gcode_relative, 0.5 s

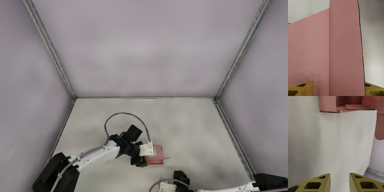R 151 -129 86, 84 -1 -54, 54 1 84, 17. L 226 20 97, -1 -59 -81, -100 -1 1, 40. Camera -73 42 861, 70 -2 -71, -1 -100 1

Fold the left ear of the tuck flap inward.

T1 G91 G1 X0.1 Y0.4 Z0.1 A0.0 B0.0 C0.0 S17.2
T2 G91 G1 X-7.6 Y3.7 Z-15.8 A-2.6 B0.0 C-0.2 S47.9
